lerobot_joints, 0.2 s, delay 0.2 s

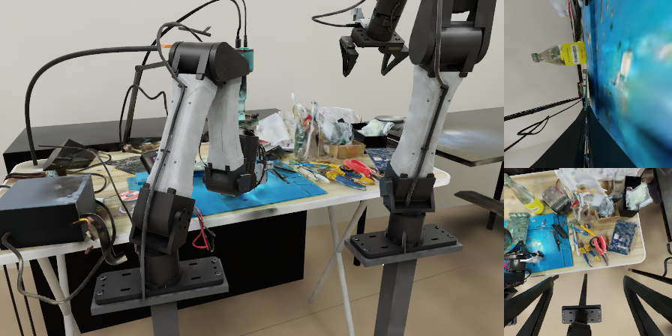R joints -13 77 99 -85 -6 -10, 272 -276 305, 47 0 -89, -2 -100 -1, 98. L joints -41 120 32 72 -43 83, 386 51 45, 98 6 -21, -21 6 -98, 2. Camera -534 215 390, 91 -24 -34, -26 -97 0
{"right_j1.pos": -12.9, "right_j2.pos": 76.9, "right_j3.pos": 98.8, "right_j4.pos": -84.7, "right_j5.pos": -5.9, "right_j6.pos": -10.3, "right_grip.pos": 100, "left_j1.pos": -40.6, "left_j2.pos": 120.1, "left_j3.pos": 32.1, "left_j4.pos": 71.5, "left_j5.pos": -43.1, "left_j6.pos": 82.6, "left_grip.pos": 2}

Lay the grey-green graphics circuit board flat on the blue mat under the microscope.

{"right_j1.pos": -12.9, "right_j2.pos": 76.9, "right_j3.pos": 98.8, "right_j4.pos": -84.7, "right_j5.pos": -5.9, "right_j6.pos": -10.3, "right_grip.pos": 100, "left_j1.pos": -57.6, "left_j2.pos": 112.7, "left_j3.pos": 27.5, "left_j4.pos": 59.1, "left_j5.pos": -63.8, "left_j6.pos": 68.4, "left_grip.pos": 0}
